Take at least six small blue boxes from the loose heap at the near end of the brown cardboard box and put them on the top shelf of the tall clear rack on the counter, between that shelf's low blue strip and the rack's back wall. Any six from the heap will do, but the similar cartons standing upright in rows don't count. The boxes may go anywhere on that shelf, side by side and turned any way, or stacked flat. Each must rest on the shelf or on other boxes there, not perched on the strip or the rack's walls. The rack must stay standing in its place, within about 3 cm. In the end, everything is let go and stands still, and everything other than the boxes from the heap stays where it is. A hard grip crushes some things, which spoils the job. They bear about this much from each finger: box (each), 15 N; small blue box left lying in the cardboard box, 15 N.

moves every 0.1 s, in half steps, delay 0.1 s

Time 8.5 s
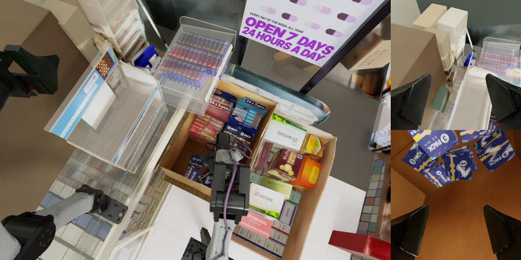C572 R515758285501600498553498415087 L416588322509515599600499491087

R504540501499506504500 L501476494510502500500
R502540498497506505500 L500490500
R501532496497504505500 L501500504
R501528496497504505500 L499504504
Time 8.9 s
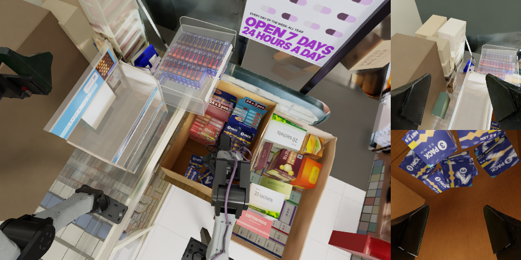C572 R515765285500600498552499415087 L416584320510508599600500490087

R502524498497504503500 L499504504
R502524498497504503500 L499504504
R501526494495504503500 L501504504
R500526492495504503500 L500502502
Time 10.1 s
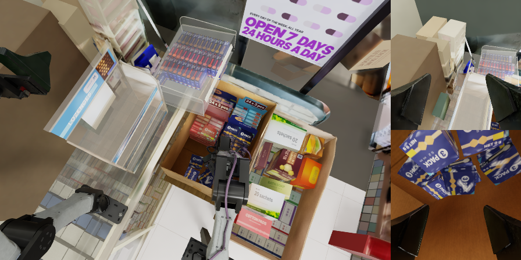C572 R516770286500600499552499414087 L416583320510507599600500490087

R498504490495502503500 L500504500
R499500494 L500504500
R497498495 L500504498
R498498490 L498504498
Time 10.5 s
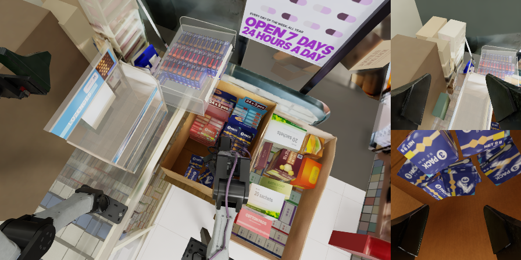C572 R516770287499600499551500414087 L416583320510507599600500490087

R499498488 L498504500
R500498490 L498506502
R500500492 L500506500
R499500494 L500504500
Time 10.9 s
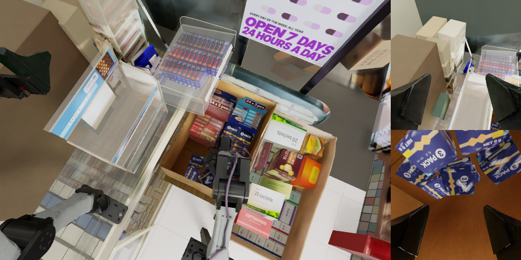C572 R516770285498600497551499414087 L416583320510507599600500490087

L500506502
L500506502
L500504500
R497520495 L500506502
R492540490 L500504502
R492538492
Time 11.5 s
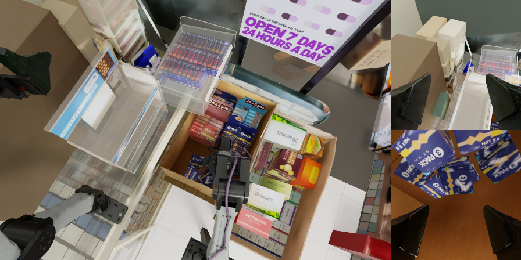C572 R516772284498600495551497414087 L416583320510507599600500490087

R492542500 L500504502
R494536511510500498500
R493536516512500497500
R495530515510500498500
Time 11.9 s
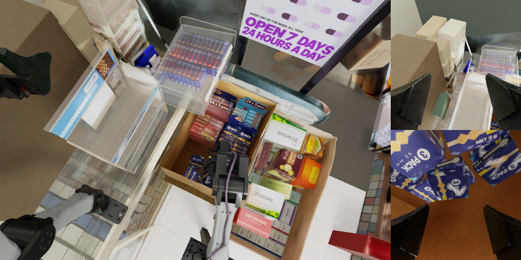C572 R515777281498600493550495414087 L416583320510508599600500490087

R496526517510500498500
R496524519510500498500
R496522521512500497500
R495522524512498497500
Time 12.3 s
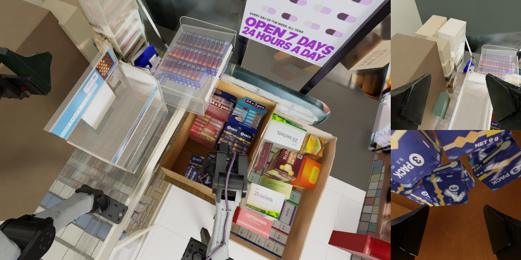C572 R515781279498600492549494413087 L416584320510508599600500490087

R495516526512498497500
R495518526510498498500
R495518526510498498500
R495514526510498498500
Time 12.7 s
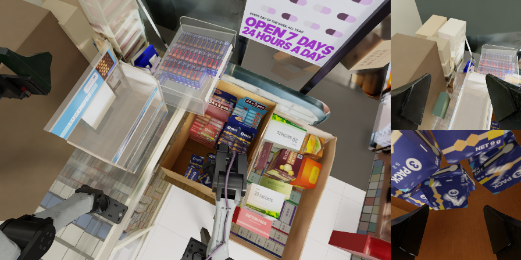C572 R515784280498600493549495413087 L416584320510508599600500490087

R496510521510498498500
R496506521510498498500
R495504524510498498500
R494504522510498498500
R496504521510498498500
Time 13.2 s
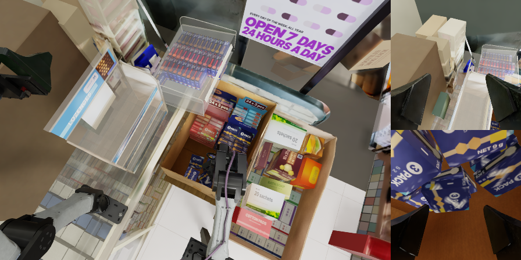C572 R515784280498600493549495413087 L416584320510508599600500490087

R496504519508498498500
R497504513506498499500
R499502506
hold
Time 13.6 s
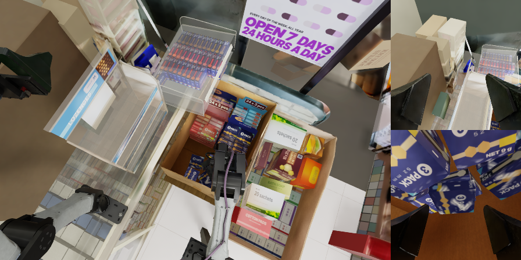C572 R514785282498600497550498413087 L416584320510508599600500490087

hold
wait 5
R498504500
R497508503
R497516503
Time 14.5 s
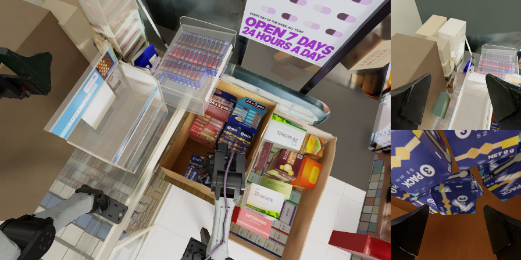C572 R514785283498600497550499413087 L416584320510508599600500490087

R497522503
R497518503
R497516507
R498516511
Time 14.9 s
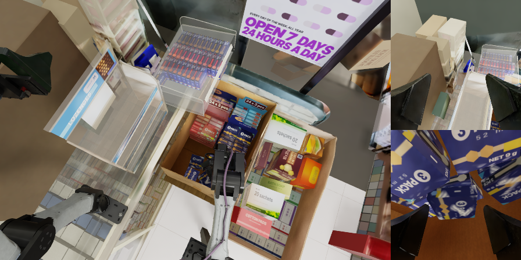C572 R514788282498600496550497413087 L416584320510508599600500490087

R499516513
R499516506
R498516502
R499510504
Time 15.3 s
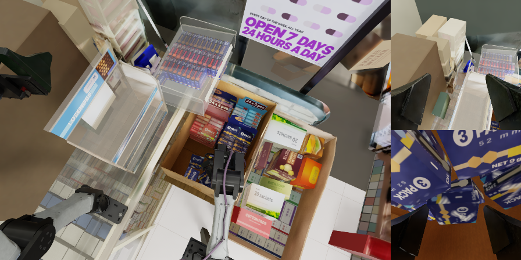C572 R514790282498600496550498413087 L416584320510508599600500490087

R499506506
R500502508
R500502508
R500500508
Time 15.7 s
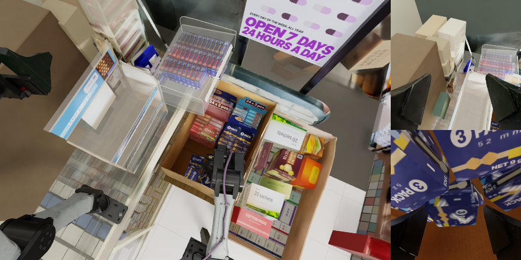C572 R514791282498600496550498413087 L416584320510508599600500490087

R500502508
R499500506
hold
hold
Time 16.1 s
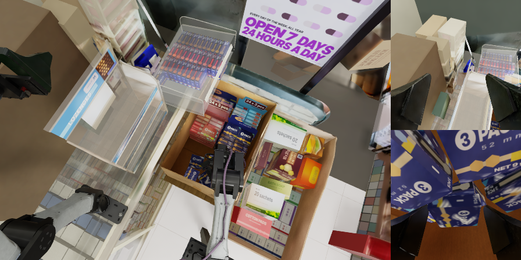C572 R514791283498600497550498413087 L416584320510508599600500490087

hold
R498502498500498500495
R500500498500500500495
R500500498500500500494
R500500498500500500494
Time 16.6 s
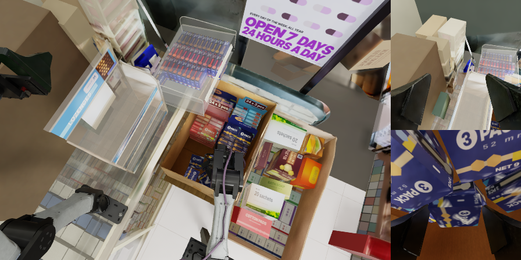C572 R514791283499600497550499413082 L416584320510508599600500490087

R500500498500500500494
R500500498500500500494
R500500498500500500494
R499500496498500500494
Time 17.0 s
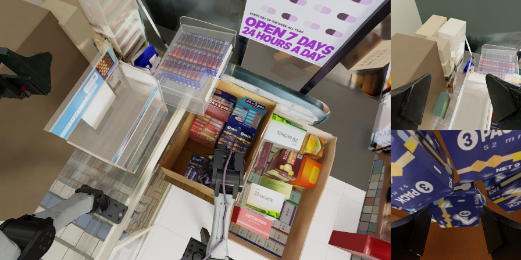C572 R514791283499600498550499413074 L416584320510508599600500490087

R499500496498500500494
R499500496498500500494
R501500496498500500494
R501500496498500500495
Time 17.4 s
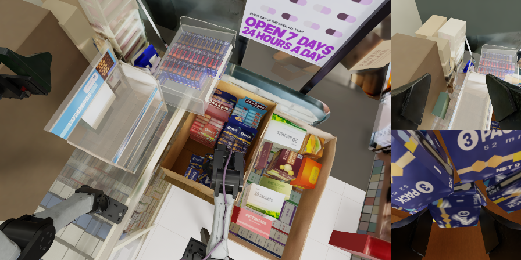C572 R514791283499600498550499413069 L416584320510508599600500490087

R499500496498500500495
R500500498498500500507
hold
hold
hold
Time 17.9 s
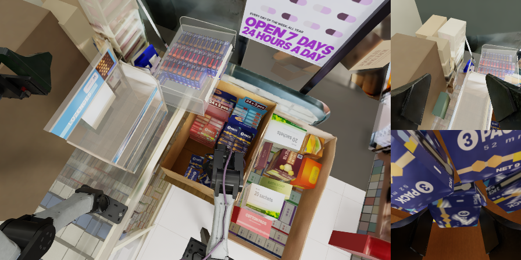C572 R514791283499600498550499413069 L416584320510508599600500490087

hold
R500498500
R501490506
R501482512
R498456511
R498432509
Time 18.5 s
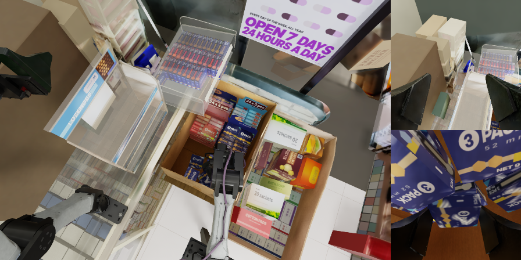C572 R514791283498600496550498414069 L416584320510508599600500490087

R497390507
R497352515506500499500
R500338529516494499500
R501342533522488499500
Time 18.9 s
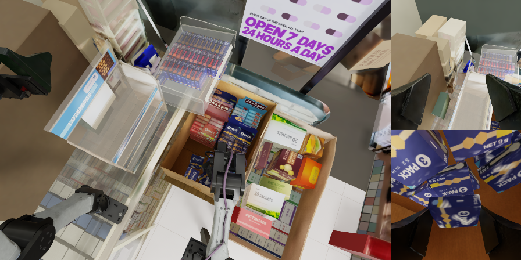C572 R514776283498600496550498414069 L416584320510508599600500490087

R502362526527478500500
R502378518531468499500
R500386520537462500500
R501388531543458501500
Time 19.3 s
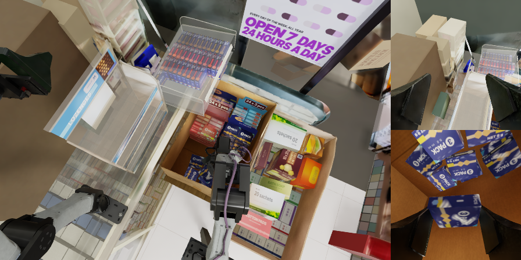C572 R514758285498600507558507419069 L416584320510508599600500490087

R500386545551456501500
R500384555555454500500
R495382554559454499500
R495380554561454499500
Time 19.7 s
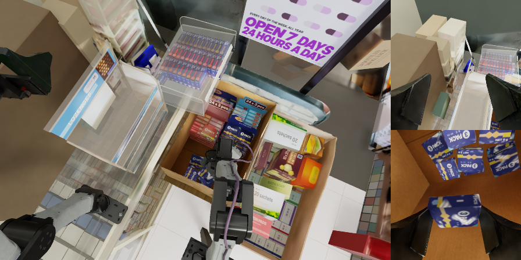C572 R512746286494598520571518432069 L416584320510508599600500490087

R492380549561456499500
R492378549561456499500
R492376549563456499500
R490376547563456499500
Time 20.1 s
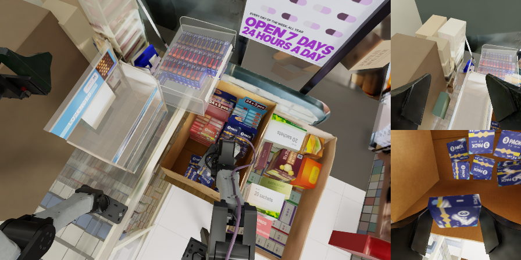C572 R510730289486591540583533455069 L416584320510508599600500490087

R487374546565456498500
R485372544565456498500
R483372543565456498500
R481370543567456498500
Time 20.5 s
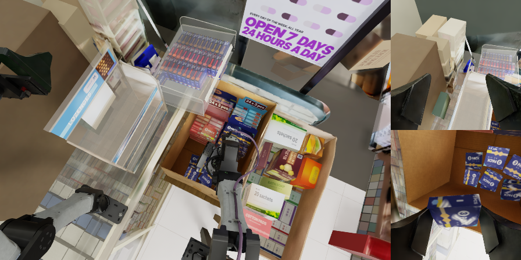C572 R507716292475580554588542478069 L416584320510508599600500490087

R478370542567456498500
R476368540567454498500
R474366539569454497500
R474360540571454499500
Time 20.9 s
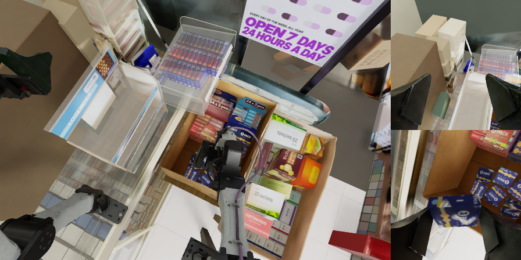C572 R503706294464570562589545500069 L416584320510508599600500490087

R471352545573456498500
R469346548575456498500
R468338552579456497500
R477360546569466495500
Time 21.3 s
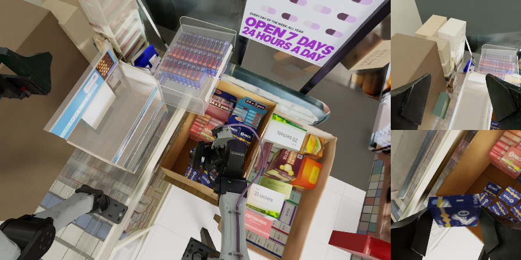C572 R499695296450557566585546524069 L416584320510508599600500490087

R474358542571466495500
R470354539571462497500
R464340541577458497500
R473358537569466495500
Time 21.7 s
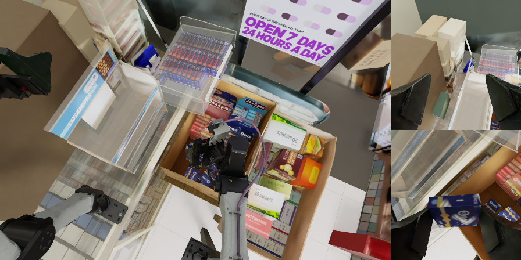C572 R494683300438543566578542546069 L416584320510508599600500490087

R468362533571466495500
R462364531571464495500
R452354535575458496500
R447350538577454497500
